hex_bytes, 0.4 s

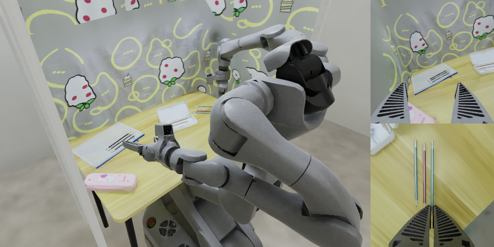R 217 729 1268, 0 100 -1, 7 1 100, 5. L -174 561 697, -59 34 73, 81 28 52, 119. Camera 765, 0 56 83, 100 0 0

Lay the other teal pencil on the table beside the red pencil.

8047FD8B2800800800FB980080080080080080001A
